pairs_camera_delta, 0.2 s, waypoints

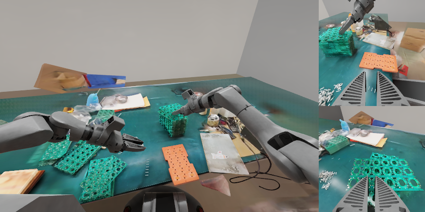R 101 45 860, -49 25 83, 76 -33 55, 17. L -86 190 617, 71 37 60, 40 48 -78, 29. Base. Camera 654, 0 -87 -50

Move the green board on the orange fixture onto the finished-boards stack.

R: position x=-4 y=-1 z=+9 grip=-6 | L: position x=-40 y=+9 z=+5 rotation rx=+0.3 ry=-5.8 rz=-4.6 grip=+1 | base forward=+0 left=+0 turn_left=+0.0
